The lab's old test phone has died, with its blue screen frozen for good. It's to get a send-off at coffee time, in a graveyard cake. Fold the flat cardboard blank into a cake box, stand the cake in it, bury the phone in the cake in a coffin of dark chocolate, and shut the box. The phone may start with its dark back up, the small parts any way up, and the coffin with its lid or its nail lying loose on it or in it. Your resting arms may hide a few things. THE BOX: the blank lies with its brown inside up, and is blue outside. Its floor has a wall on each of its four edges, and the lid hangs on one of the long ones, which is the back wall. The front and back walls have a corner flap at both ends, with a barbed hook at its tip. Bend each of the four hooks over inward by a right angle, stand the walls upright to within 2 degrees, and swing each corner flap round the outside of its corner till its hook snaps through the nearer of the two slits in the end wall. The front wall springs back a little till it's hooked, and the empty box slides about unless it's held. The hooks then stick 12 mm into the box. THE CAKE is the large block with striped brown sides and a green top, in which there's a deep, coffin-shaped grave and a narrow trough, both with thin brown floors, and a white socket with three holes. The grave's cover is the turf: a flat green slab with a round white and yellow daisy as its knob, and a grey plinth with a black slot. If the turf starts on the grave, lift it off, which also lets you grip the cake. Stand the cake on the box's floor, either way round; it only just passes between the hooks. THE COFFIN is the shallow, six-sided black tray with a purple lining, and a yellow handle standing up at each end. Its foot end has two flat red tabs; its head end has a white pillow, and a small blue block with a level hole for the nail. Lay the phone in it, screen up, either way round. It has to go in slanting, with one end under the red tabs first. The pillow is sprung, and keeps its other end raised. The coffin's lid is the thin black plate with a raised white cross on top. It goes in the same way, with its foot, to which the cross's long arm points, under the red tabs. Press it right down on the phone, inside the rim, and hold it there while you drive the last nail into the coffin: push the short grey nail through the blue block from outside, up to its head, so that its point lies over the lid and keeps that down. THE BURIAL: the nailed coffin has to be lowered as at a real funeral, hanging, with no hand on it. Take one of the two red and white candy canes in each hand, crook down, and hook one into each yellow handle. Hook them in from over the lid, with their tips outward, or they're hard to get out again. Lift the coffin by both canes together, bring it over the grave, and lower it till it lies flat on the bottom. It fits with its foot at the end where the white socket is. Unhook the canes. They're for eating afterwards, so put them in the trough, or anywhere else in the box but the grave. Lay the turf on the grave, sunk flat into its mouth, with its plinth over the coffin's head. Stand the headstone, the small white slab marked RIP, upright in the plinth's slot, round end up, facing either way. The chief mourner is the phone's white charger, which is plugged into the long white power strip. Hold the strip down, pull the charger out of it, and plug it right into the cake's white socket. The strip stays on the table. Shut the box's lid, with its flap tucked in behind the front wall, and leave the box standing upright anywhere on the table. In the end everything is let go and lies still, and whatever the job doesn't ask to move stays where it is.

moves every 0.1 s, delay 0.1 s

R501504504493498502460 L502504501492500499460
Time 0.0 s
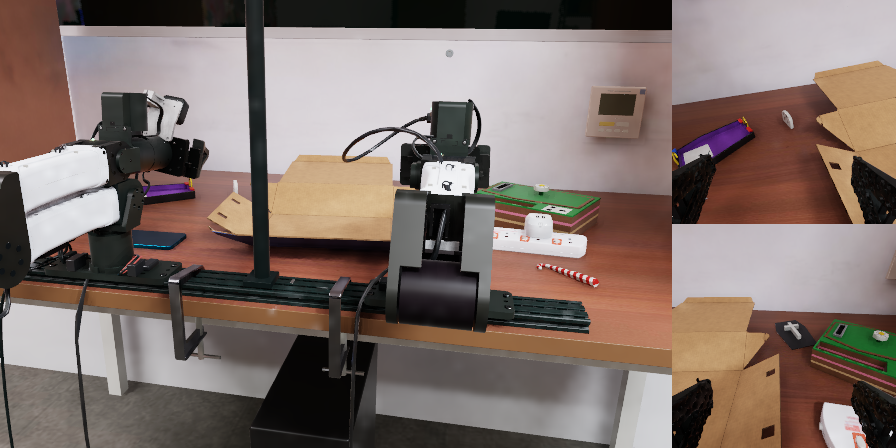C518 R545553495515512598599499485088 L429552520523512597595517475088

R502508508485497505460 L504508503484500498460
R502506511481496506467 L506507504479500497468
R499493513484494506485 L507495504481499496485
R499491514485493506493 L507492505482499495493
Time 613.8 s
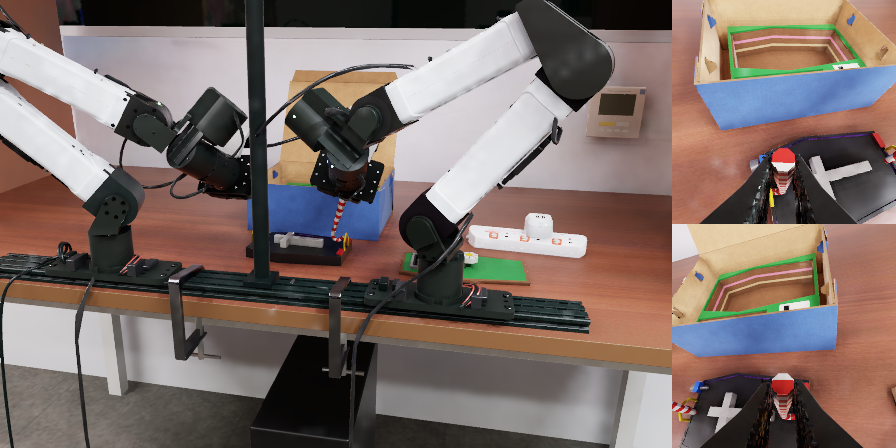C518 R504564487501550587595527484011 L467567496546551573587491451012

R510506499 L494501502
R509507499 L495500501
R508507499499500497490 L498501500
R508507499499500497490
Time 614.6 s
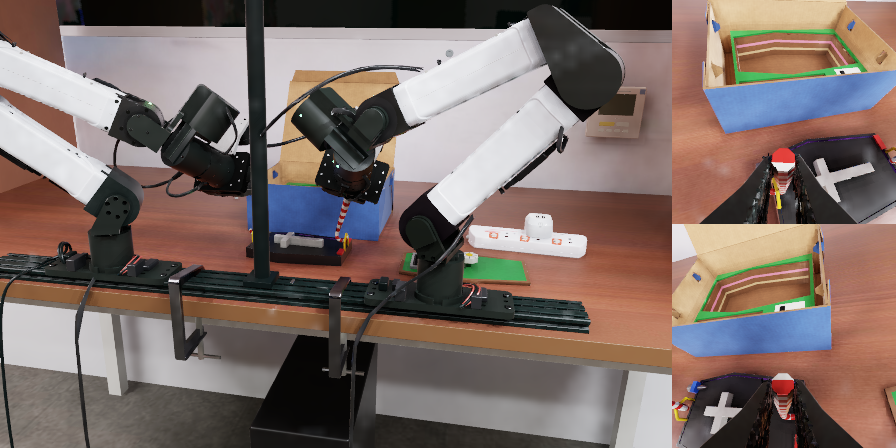C518 R505564486501550587595527484011 L465566497548550572586490450012

R505506499
R505505499
R505505500
R505505500
R505505500
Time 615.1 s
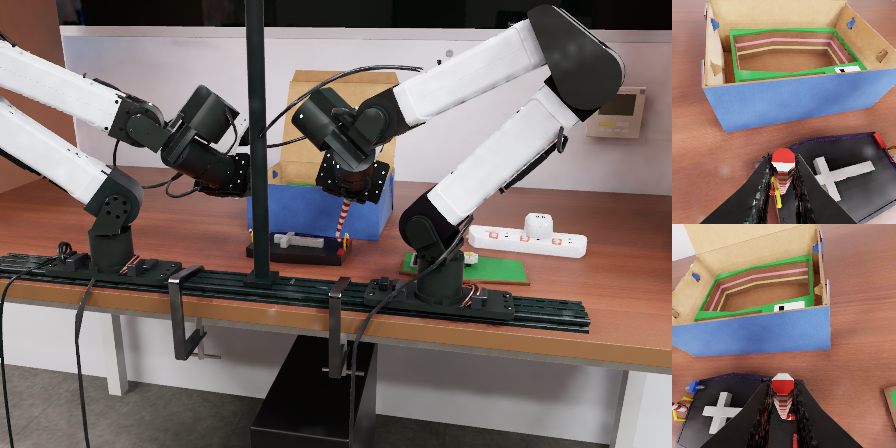C518 R506564486501550587595526484011 L465567497548550572586490450012

R505505500
R505505500
R504505500
R504505499
R503504499
R503504499
R503504499
R503504500
R502504500
R502504500
R502504499
R502504499
R502504500
R502504499
R502504499
R502500499 L500497500
R503497499 L500493500
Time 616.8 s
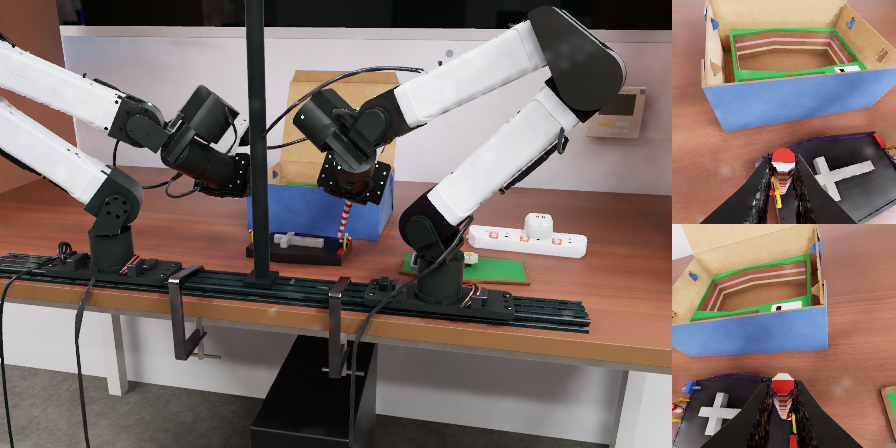C518 R506564486502550586595525484011 L465567497548550572586489450012

R502493500 L501490499
R500489501 L503486499
R500486501 L503482501
R500483502 L503478502
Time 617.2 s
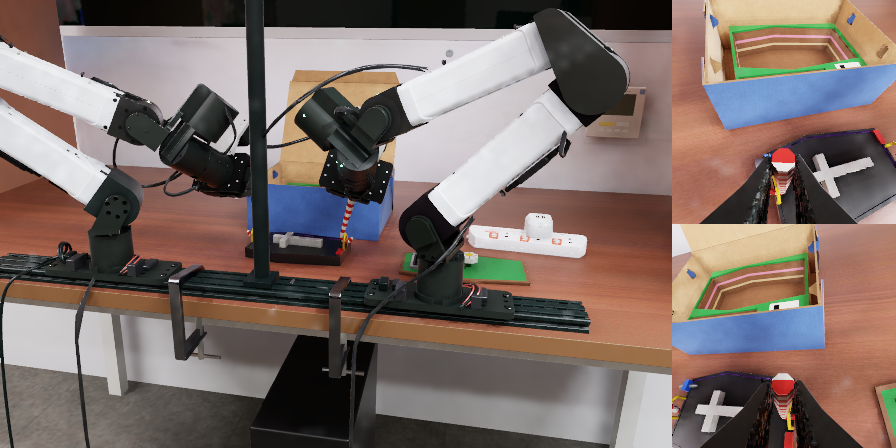C518 R507563485502551586596524484011 L465566496548552571586491449012

R499481502 L503474502
R500477503 L504472502502499497490
R501474504503502501490 L504470503502498497490
R501473504503502501490 L504468503502498496490
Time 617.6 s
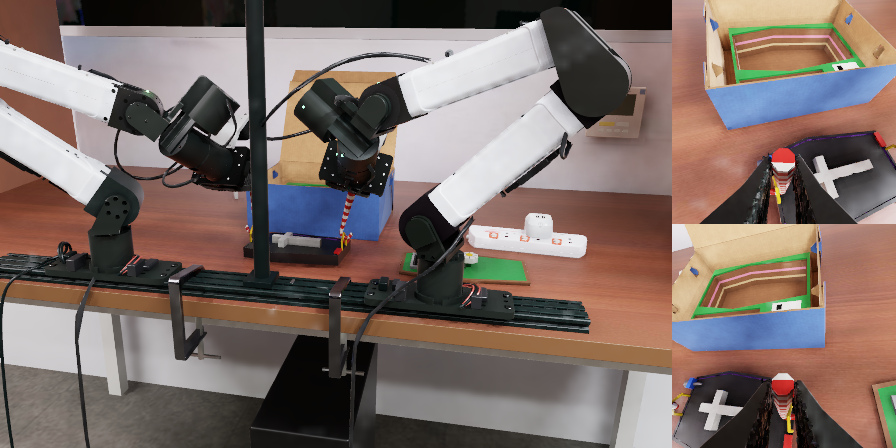C518 R507561485501553585596523485011 L465564496547554570585491449012

R501478504504503501490 L504471504503498496490
R501483504504503502490 L503476504503498496490
R502486504504503502490 L503479504503498496490
R501486504504503502490 L503479504503498496490
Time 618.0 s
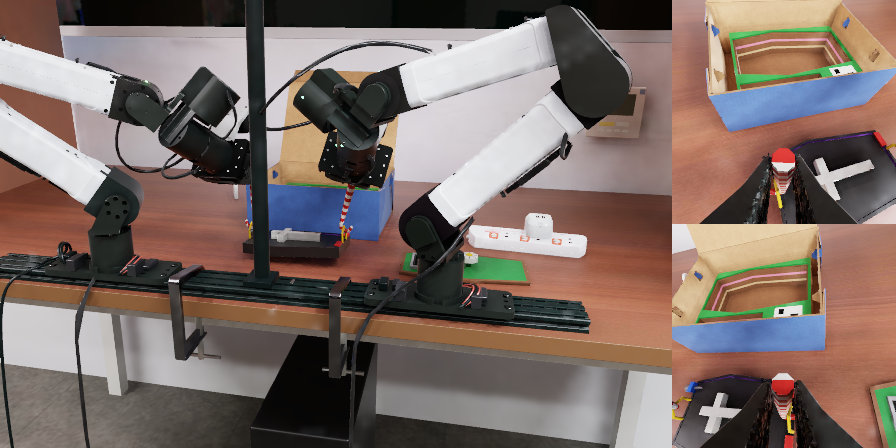C518 R507559485501554584596523484011 L465562496547554569585492449012

R501486504504502501490 L503479504503498496490
R501486504504502501490 L504479504503498496490
R502486504504502501490 L504479504503498496490
R502486504504502501490 L503479504503498496490
R501486504504502501490 L503480504503498496490
R501486504504502501490 L504480504503498495490
R501486504504502501490 L504480504503498495490
R501486504504502501490 L503480504503498496490
R501486504504502501490 L503480504503497496490
R502488504504502501490 L504480504503498496490
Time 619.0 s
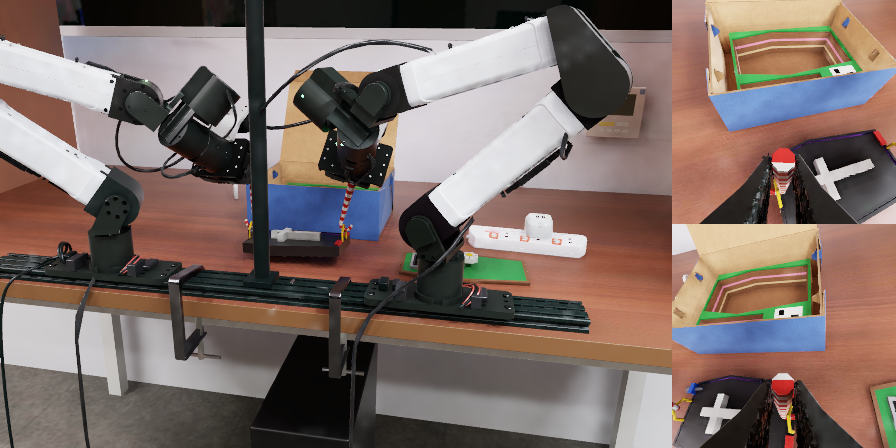C518 R506557485501553585596524484011 L465562496547555569585492449012

R502491503503502501490 L504479505503498495490
R502495502 L504479504503498495490
R501496502 L504479504503498495490
R501496502 L505479504503498495490
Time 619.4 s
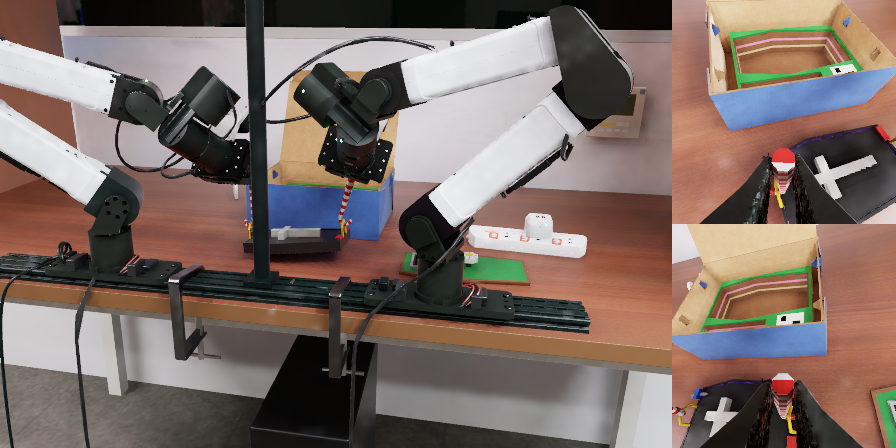C518 R507556486501552585596525484011 L465562496547555569585492449012

R501497502 L504479504503498495490
R501497502 L504479504503498495490
R501497502 L504479504503498495490
R501497502 L504480504503498495490
R501497502 L504480504503498495490
R501497501 L503483504503498496490
R501498501 L503484504503498496490
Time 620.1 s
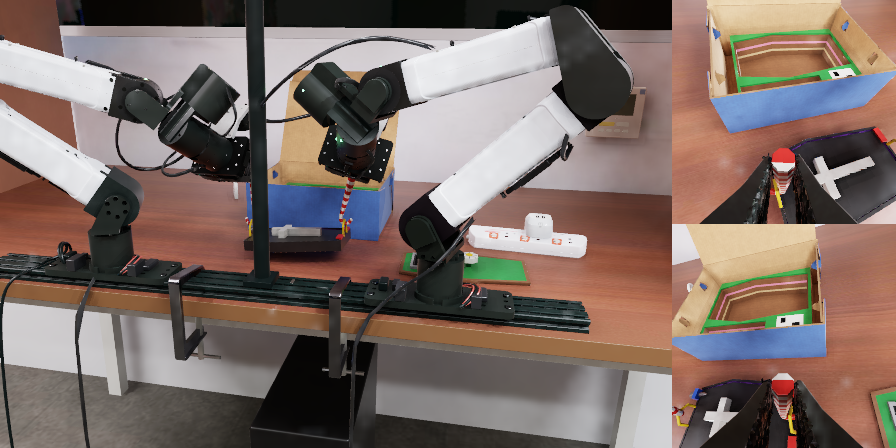C518 R507555486501551586595525484011 L465560496547554570585492449012

L503484504503498496490
L503484503503498496490
L503484503503498496490
L503484504502498496490
L503484504502498496490
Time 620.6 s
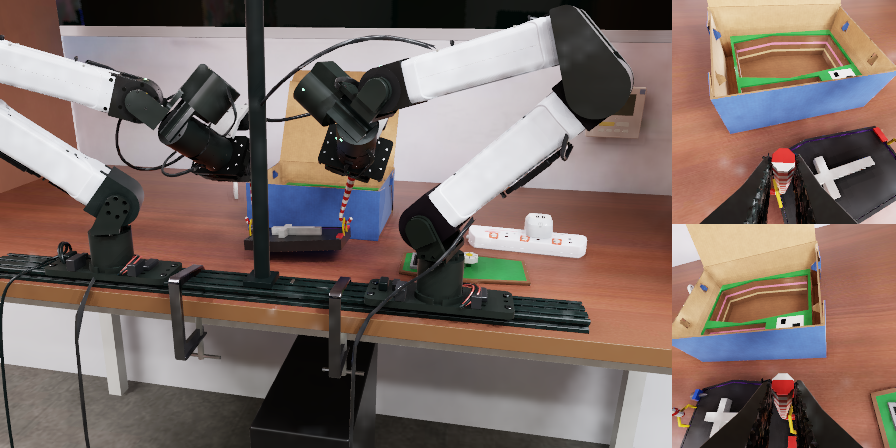C518 R507555486501551586595525483011 L465560496547554570586492449012

L503485503502498496490
L504485502502499496490
L503485503502498497490
L503486503502498497490
L503486503502498496490
L502487503502498497490
L502487503502498497490
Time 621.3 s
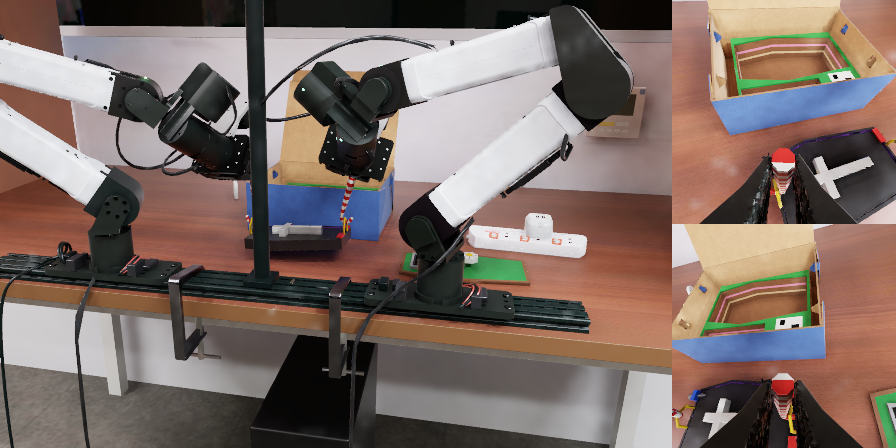C518 R507555486502551586595525483011 L465560496547553570586491449012

L503487503502498497490
L503487503502498497490
L503487503502498497490
L503487503502498497490
L503487503502498497490
L502489502501499497490
L502493501
L502496500
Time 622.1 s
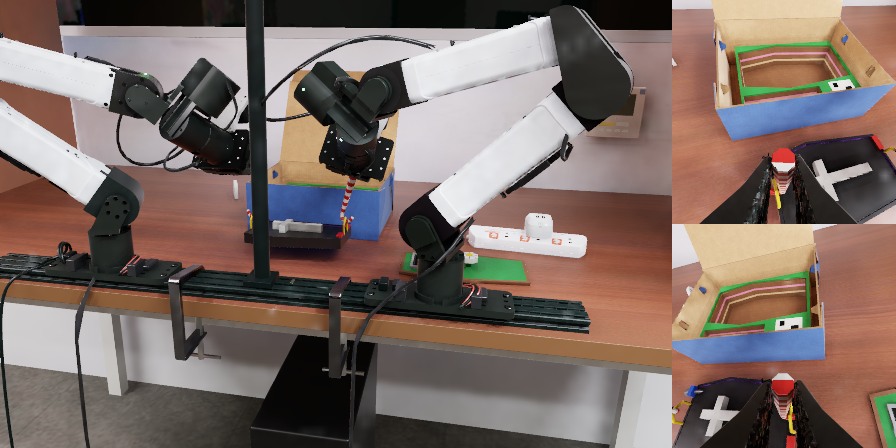C518 R507555486502550586595525483011 L465557497547551572586491450012

L502497499
L502497499
R499492500 L501489499
R499483500 L500480499
R499475500 L500473499
